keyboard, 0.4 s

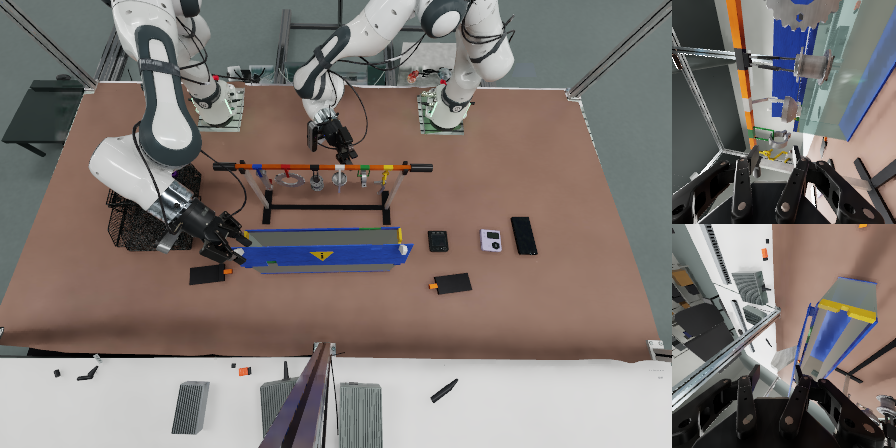R -229 677 147, 64 64 -42, -1 55 83, 60. L 60 791 477, 44 -12 -89, -6 98 -17, 58. Camera 1050, 0 95 31, 100 0 0

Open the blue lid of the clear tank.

R> d1 r1 s28 j1 x1
